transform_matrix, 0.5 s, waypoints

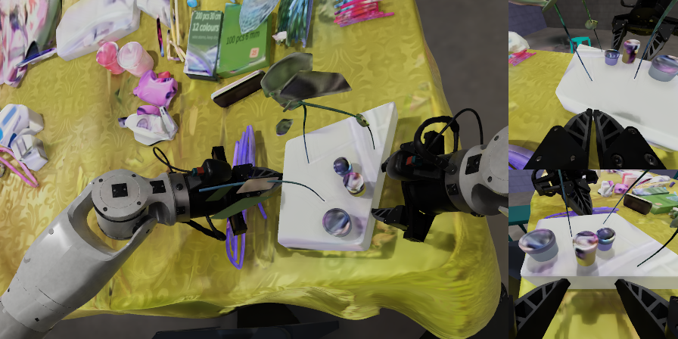R 329 -172 45, 25 71 -66, 94 -33 0, 63. L 374 -15 48, 21 -79 -57, -97 -25 -1, 1. Camera 116 -227 704, 38 34 -86, -3 -93 -37
right matrix: 0.217 0.945 0.245 0.329 0.623 -0.328 0.710 -0.172 0.752 -0.002 -0.660 0.045; gripper: 0.063
left matrix: 0.133 -0.969 0.209 0.374 -0.554 -0.247 -0.795 -0.015 0.822 -0.010 -0.570 0.048; gripper: 0.001

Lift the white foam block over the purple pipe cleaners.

right matrix: 0.208 0.946 0.249 0.331 0.614 -0.324 0.720 -0.167 0.762 0.003 -0.648 0.044; gripper: 0.064
left matrix: 0.130 -0.974 0.187 0.367 -0.544 -0.228 -0.808 -0.024 0.829 0.004 -0.559 0.045; gripper: 0.002
